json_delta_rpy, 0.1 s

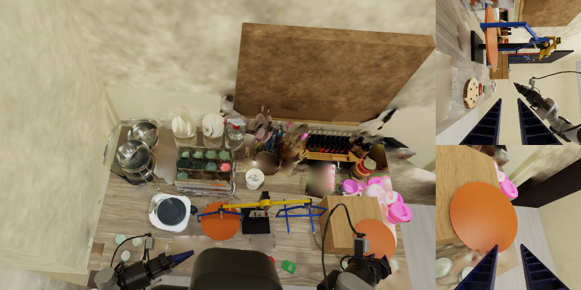R 261 -536 182, 57 -63 -53, -18 -72 67, 34. L 236 92 132, 51 -86 0, 0 0 100, 25. Camera 31 14 1301, 48 1 -88, 7 -100 2

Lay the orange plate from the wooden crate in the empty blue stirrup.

{"right": {"position": {"x": -4.3, "y": 3.9, "z": -3.3}, "rotation": {"roll": -2.9, "pitch": 0.4, "yaw": 2.1}, "grip": 0.29}}
